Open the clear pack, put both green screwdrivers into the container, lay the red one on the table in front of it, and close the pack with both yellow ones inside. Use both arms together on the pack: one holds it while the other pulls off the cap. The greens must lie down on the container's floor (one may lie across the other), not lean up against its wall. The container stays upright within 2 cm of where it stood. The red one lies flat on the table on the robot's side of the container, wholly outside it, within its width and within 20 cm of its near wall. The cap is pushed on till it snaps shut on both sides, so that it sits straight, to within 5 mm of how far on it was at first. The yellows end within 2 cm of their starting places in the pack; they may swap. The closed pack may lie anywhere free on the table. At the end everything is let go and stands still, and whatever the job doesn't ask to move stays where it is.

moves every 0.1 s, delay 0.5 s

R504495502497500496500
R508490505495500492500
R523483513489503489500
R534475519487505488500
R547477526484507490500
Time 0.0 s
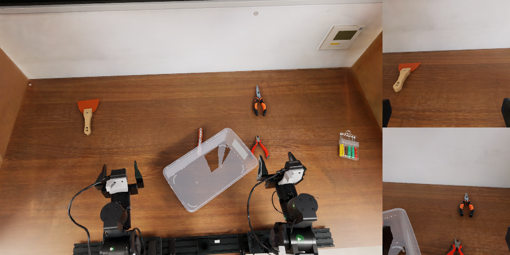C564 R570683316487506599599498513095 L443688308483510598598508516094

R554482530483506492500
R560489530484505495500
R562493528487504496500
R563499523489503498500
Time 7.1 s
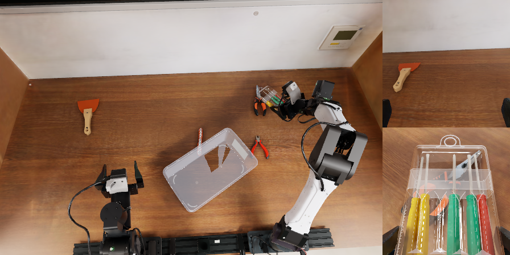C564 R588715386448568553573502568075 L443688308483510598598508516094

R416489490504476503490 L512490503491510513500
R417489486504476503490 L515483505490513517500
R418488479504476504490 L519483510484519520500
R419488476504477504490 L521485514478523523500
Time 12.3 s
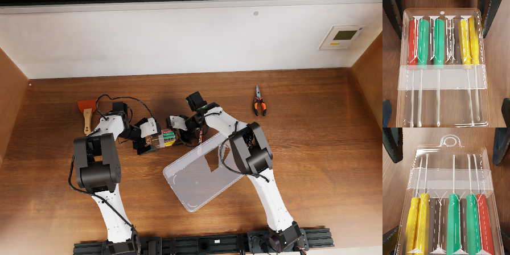C564 R480732351426565481475501597075 L464730347560579511522498402094

L506502496
L505502496
L501501499498499500480
L495499502500498501480
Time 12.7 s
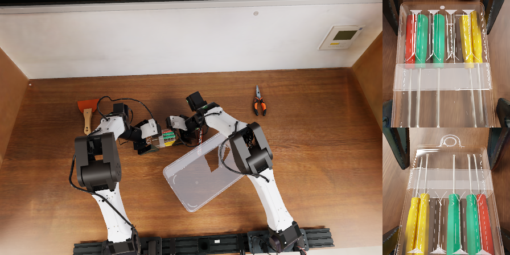C564 R480732351426565481475501597075 L464732347560579512522498402086

L495500502500499501485
L495500501499499501486
L495500501499499501486
L495499502500499501486
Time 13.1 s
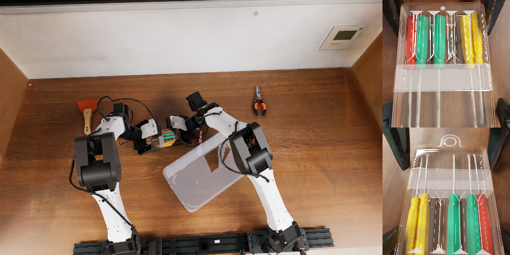C564 R480731351426565480475501597075 L465732347561579512522499402080

L495499502
L491498502
L486496502501500501490
L483496501
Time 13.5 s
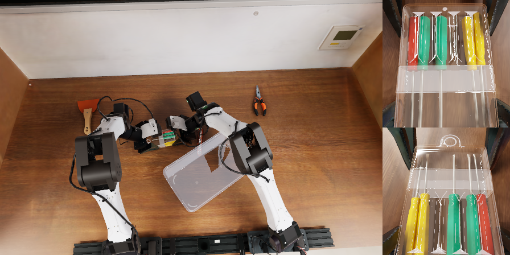C564 R480732351426565480475501597075 L465732348561579513522499402075

L479497501502501501490
R501502501 L471497501
R501502502 L465498500502500502490
R501501502 L462498501504501504490
R501501502 L464500501505503506490
R501501502 L460500498505504506490
R501501502 L456500496505504505490
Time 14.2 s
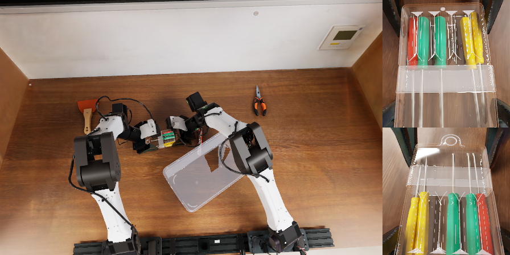C564 R479731350425563479475502597075 L463732346562578511521497402075

R501501502 L447499492505503504490
R501501502 L441498489505502504490
R501501502 L441498489504501503490
R501501502 L445499491504501502490
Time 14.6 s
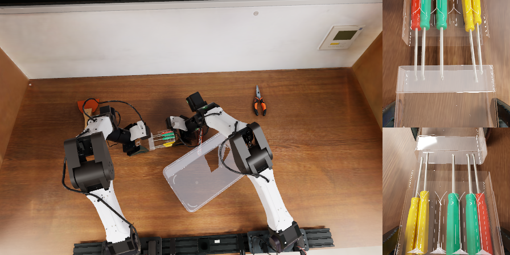C564 R479731350426563479475502597075 L453732344561579511522497403075

R501501502 L458499496504501501490
R501501502 L469499499503501501490
R501501502 L481499501503502502490
R501501502 L488499502503502502490
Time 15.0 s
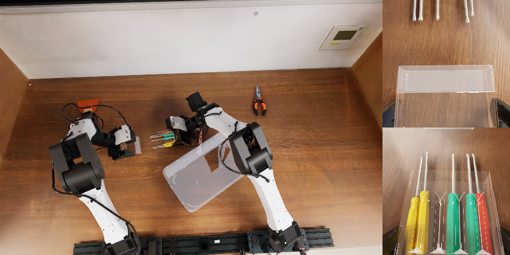C564 R479731350426564479475502597075 L438732339561579512524496403075

R501501502 L491501501502502502518
R501501502 L492502501502501502518
R501501502 L491486504504501503512
R501501502 L490469506505501505500
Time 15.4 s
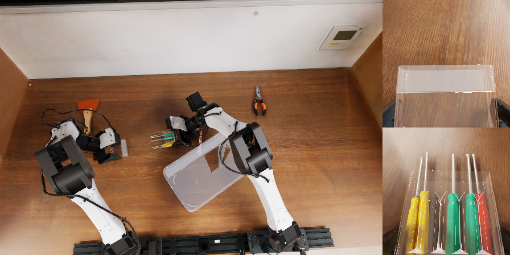C564 R479731350426564479475502597075 L427732336562578513526496403075

L491464504504501504500
R501501502 L491461505504501503500
L491466507506501504500
R501501502 L491473509508501504500
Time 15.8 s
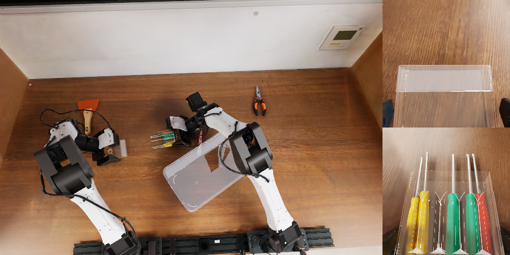C564 R479731350426564479475502597075 L426732336562577513525496403091

R501501502 L491478508508500504500
R501501502 L491479508508500504500
R501501502 L491479508508501504500
R501501502 L492479507507501504500
